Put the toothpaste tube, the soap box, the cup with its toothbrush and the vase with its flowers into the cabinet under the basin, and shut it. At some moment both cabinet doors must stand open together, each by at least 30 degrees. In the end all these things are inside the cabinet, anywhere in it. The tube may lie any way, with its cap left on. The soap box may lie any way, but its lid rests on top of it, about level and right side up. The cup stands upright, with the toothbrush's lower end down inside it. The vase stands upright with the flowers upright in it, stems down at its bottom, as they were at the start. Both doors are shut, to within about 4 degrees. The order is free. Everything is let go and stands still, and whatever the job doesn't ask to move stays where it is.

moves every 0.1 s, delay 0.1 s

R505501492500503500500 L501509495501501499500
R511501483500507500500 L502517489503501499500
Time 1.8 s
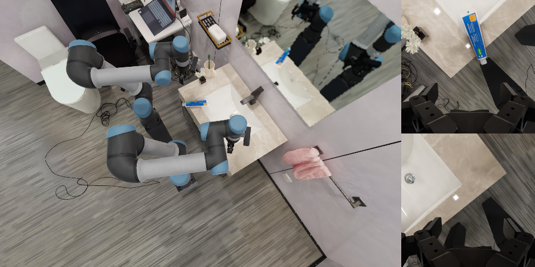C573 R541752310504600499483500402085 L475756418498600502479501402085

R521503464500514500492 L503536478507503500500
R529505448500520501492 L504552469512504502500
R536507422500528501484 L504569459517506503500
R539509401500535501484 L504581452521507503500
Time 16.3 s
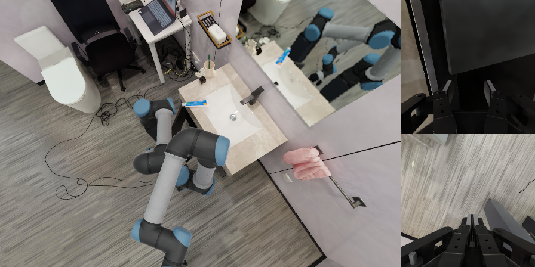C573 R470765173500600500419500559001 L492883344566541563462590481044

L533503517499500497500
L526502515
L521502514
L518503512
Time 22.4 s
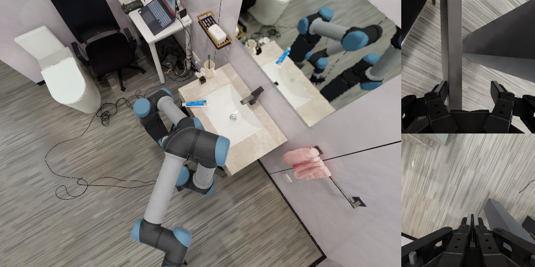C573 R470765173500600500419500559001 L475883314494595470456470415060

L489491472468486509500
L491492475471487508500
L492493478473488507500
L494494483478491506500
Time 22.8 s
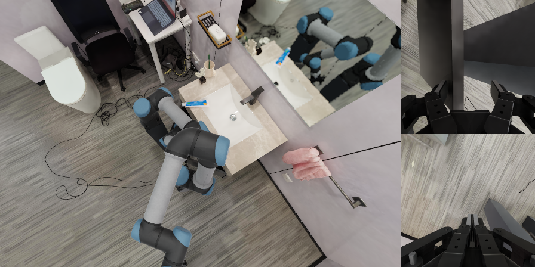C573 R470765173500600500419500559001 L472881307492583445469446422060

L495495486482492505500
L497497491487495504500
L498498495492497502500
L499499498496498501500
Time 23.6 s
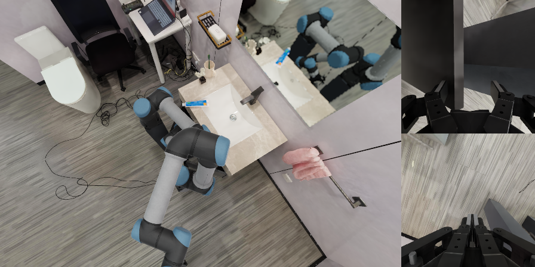C573 R470765173500600500419500559001 L470880302492571430478431431060

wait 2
L501491504
L501482507
L503469513501498501500
L504458518503496503500
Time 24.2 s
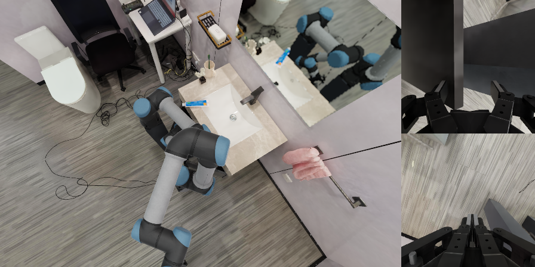C573 R470765173500600500419500559001 L471878303492571430478431431060

L509447528509486508500
L512439537516478513500
L515438545521467517500
L517439551525460520500
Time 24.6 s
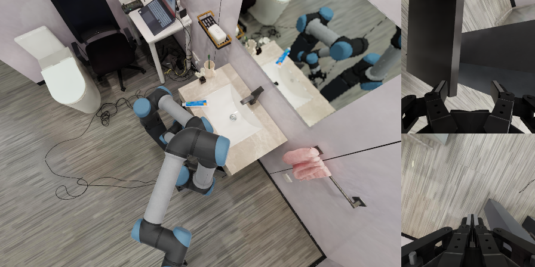C573 R470765173500600500419500559001 L473867309495576435489435425060

L516443555527454521500
L515446557528451520500
L513450558527449519500
L511452558527447517500
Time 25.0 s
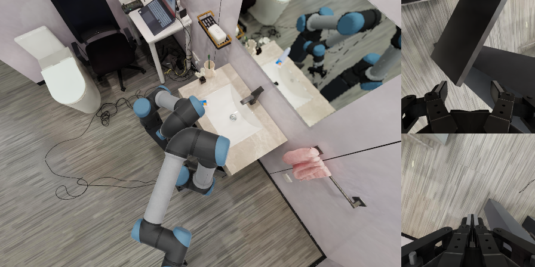C573 R470765173500600500419500559001 L478853321501588452528454416060

L509454558526446516500
L507454558526445514500
L505455558525445513500
L504454558525445513500
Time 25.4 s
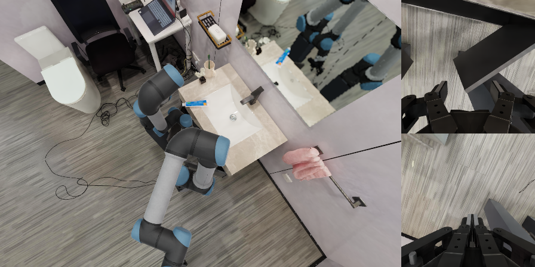C573 R470765173500600500419500559001 L481842334505597475568478430060

L503454557525445513500
L502453557525445514500
L501453557524445515500
L500453557524445516500
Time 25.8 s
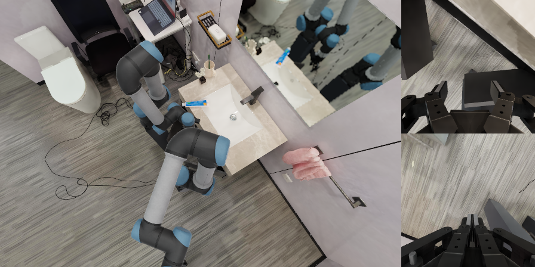C573 R470765173500600500419500559001 L482832348500600498594499466060

L502456558523445517505
L503459559523445518505
L505464560523446519506
L507468561523446519506
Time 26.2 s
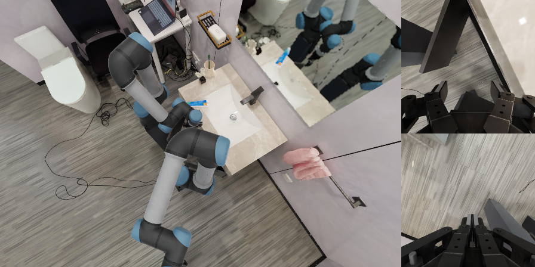C573 R470765173500600500419500559001 L483822361483598514598515513062

L509472562523446520500
L511476563523446521500
L512479563523446521500
L512481563523446522500
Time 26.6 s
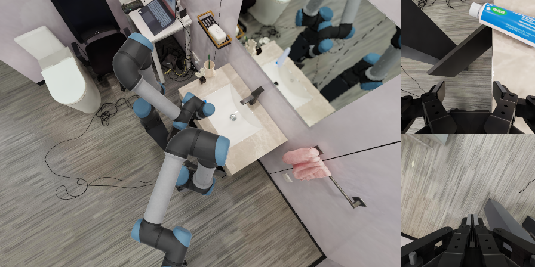C573 R470765173500600500419500559001 L486815376460590520579522558066

L513482563523446522500
L513484563523446522500
L512486560522449521500
L512488557520452520500
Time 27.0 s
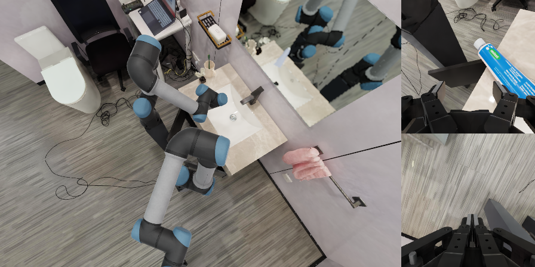C573 R470765173500600500419500559001 L489811391438577513541518589066

L510490549517459517500
L509492543515464515500
L507494533511472512500
L505495525509479509500
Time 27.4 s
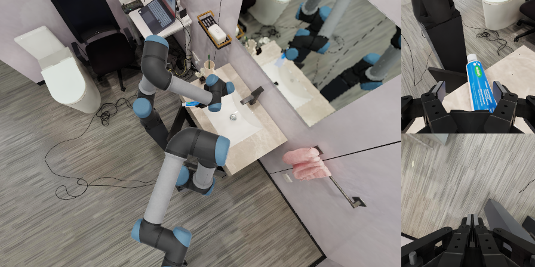C573 R470765173500600500419500559001 L492809404425566499504506600066

L503496516505486506500
L501497509503492504500
L500498504501495502500
L500499502
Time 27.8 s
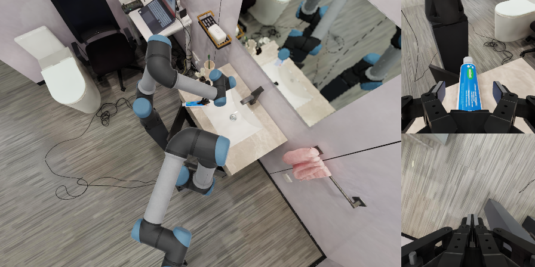C573 R470765173500600500419500559001 L494808408422562492490500600066

hold
hold
hold
hold
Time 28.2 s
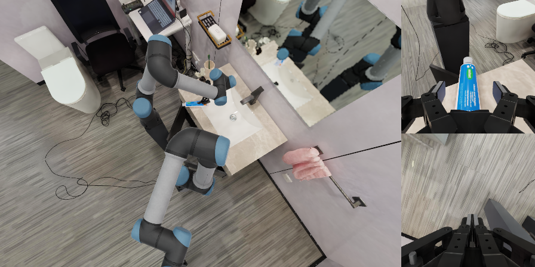C573 R470765173500600500419500559001 L494808409422562491488500599066

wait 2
L495507499
L491514498
L484524497
L479531497
L478535496
L479537496
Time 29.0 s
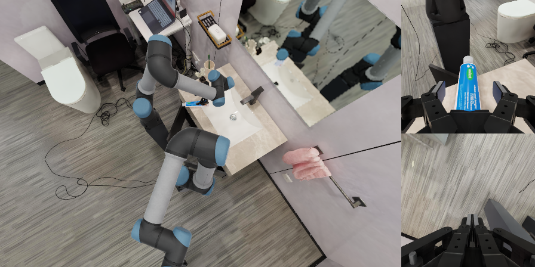C573 R470765173500600500419500559001 L491812408422562490488500599066

L482535497
L486532497
L489528497
L491525498
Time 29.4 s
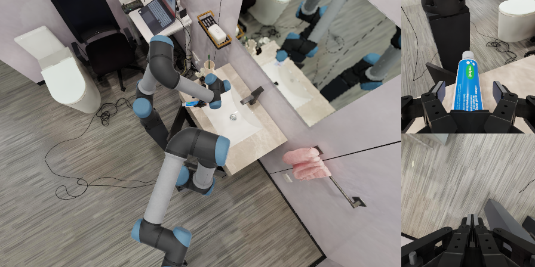C573 R470765173500600500419500559001 L486820408422562490488500599066

L494518498501500501462
L496512498501500501462
L497507499500500501462
L498504499
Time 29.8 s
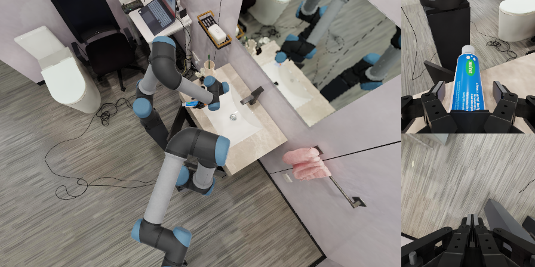C573 R470765173500600500419500559001 L485825408422562490488500599058

L499502499500500500477
L499502499500500500485
L499502499500500500485
L499501499500500500485
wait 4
L498495499
L497488498
L492480495
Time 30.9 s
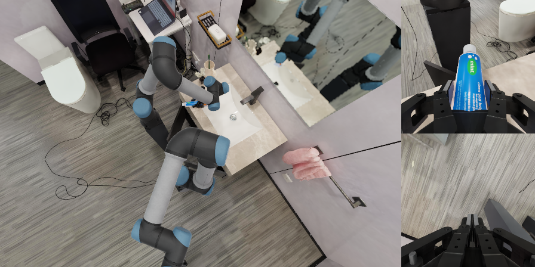C573 R470765173500600500419500559001 L485825408422561490487500599043

L487473492
L479470487
L473470483
L473474483
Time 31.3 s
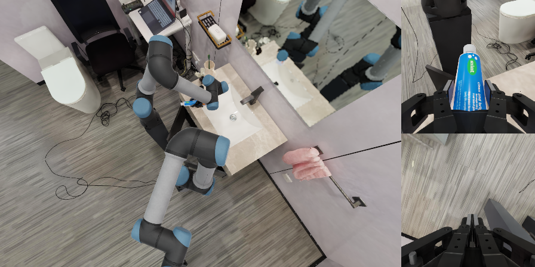C573 R470765173500600500419500559001 L482820406421561490487500599043

L475478484
L482485489
L489490493
L494494496
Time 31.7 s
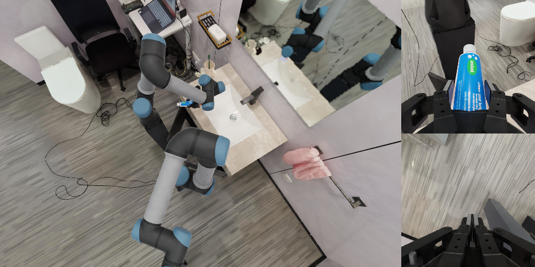C573 R470765173500600500419500559001 L476815403421561490487500599043

L497496498
L498497499
L499497499
L499498499
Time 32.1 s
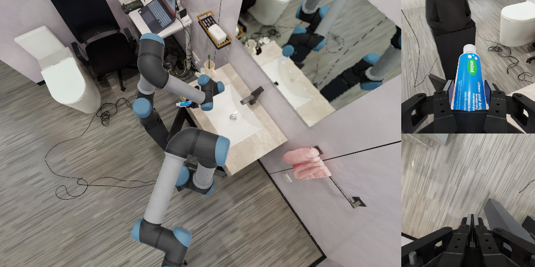C573 R470765173500600500419500559001 L475814402421561490487500599043

hold
hold
hold
hold
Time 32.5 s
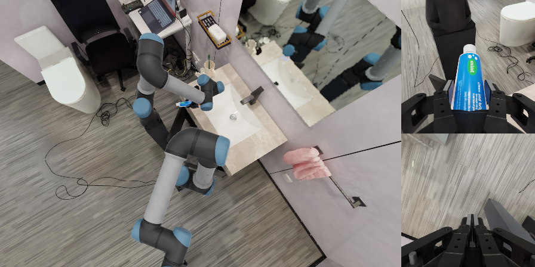C573 R470765173500600500419500559001 L475814402422561490488500599043

hold
L494500493500506500490
L488500486500511500490
L476500471500523500490
L466500459500532500490
L458506448500542500490
L454513442500548500490
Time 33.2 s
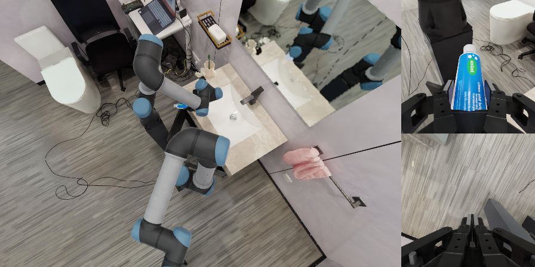C573 R470765173500600500419500559001 L470814395421561503503500600043

L459530445500549500490
L465546449500548499490
L478566458500544499490
L488581465500540499490
